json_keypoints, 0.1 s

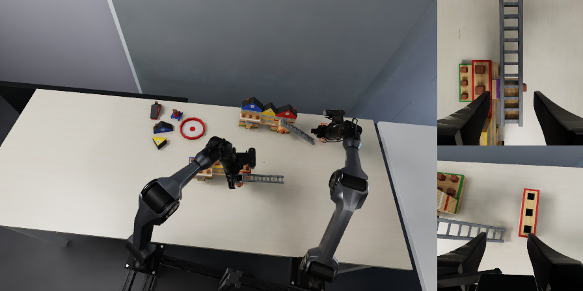R 577 -389 99, 52 7 -85, 3 -100 -7, 56. L 307 -14 139, 1 -34 -94, -100 -5 1, 55. Camera -120 43 1056, 51 3 -86, 10 -99 3
{"right": {"points": [515.1, -397.7, 201.1, 575.9, -351.0, 101.3, 578.4, -426.4, 96.2]}, "left": {"points": [305.7, 27.2, 251.6, 269.2, -16.0, 139.3, 344.4, -12.3, 138.6]}}

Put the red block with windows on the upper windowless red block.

{"right": {"points": [533.5, -412.2, 188.5, 600.3, -372.7, 89.5, 599.0, -448.3, 87.3]}, "left": {"points": [305.7, 27.3, 251.5, 269.2, -16.0, 139.2, 344.3, -12.2, 138.5]}}
